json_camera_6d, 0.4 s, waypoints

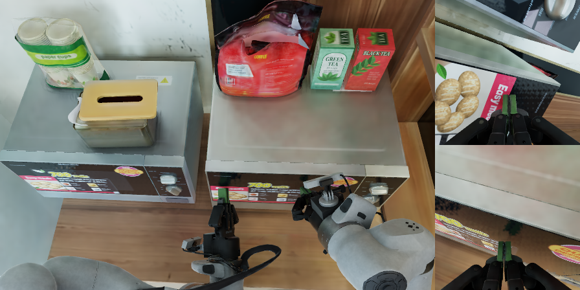R 221 119 936, -18 -35 92, 95 -30 7, 0. L 16 128 988, -4 -99 15, -46 -11 -88, 0. Camera 1122, -6 -48 -88
{"right": {"position": [0.221, 0.119, 0.936], "rotation": [-0.248, -0.890, -0.383, 0.952, -0.297, 0.074], "gripper": 0.000}, "left": {"position": [0.016, 0.128, 0.988], "rotation": [-0.887, 0.101, 0.451, -0.461, -0.113, -0.880], "gripper": 0.000}}

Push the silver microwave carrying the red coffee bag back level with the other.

{"right": {"position": [0.211, 0.120, 0.938], "rotation": [-0.248, -0.890, -0.384, 0.952, -0.298, 0.076], "gripper": 0.000}, "left": {"position": [0.014, 0.128, 0.988], "rotation": [-0.885, 0.102, 0.455, -0.465, -0.113, -0.878], "gripper": 0.000}}
